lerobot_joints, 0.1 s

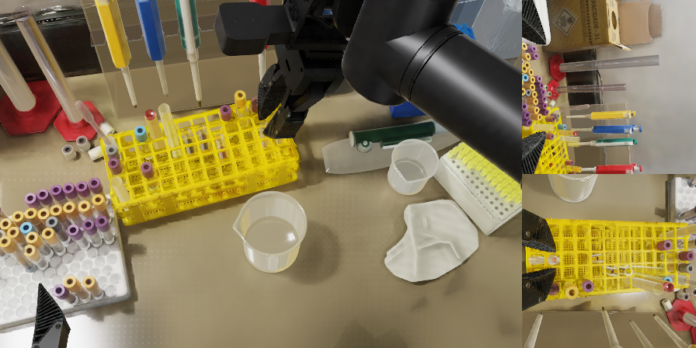R joints -68 -17 70 -52 1 22 72, 579 -73 86, -3 34 -94, 100 9 0, 21. L joints 45 11 9 -149 10 22 -3, 385 234 219, 97 -12 -23, -14 -99 -4, 95. Camera 165 6 833, 41 -7 -91, -16 -99 0
{"right_j1.pos": -68.3, "right_j2.pos": -16.6, "right_j3.pos": 70.4, "right_j4.pos": -51.7, "right_j5.pos": 0.7, "right_j6.pos": 22.4, "right_j7.pos": 72.0, "right_grip.pos": 22, "left_j1.pos": 45.3, "left_j2.pos": 11.2, "left_j3.pos": 8.5, "left_j4.pos": -149.5, "left_j5.pos": 10.4, "left_j6.pos": 22.4, "left_j7.pos": -2.7, "left_grip.pos": 100}

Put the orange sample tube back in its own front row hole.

{"right_j1.pos": -68.1, "right_j2.pos": -16.0, "right_j3.pos": 70.6, "right_j4.pos": -50.4, "right_j5.pos": 0.8, "right_j6.pos": 21.5, "right_j7.pos": 71.7, "right_grip.pos": 23, "left_j1.pos": 45.3, "left_j2.pos": 11.2, "left_j3.pos": 8.5, "left_j4.pos": -149.5, "left_j5.pos": 10.4, "left_j6.pos": 22.4, "left_j7.pos": -2.7, "left_grip.pos": 100}
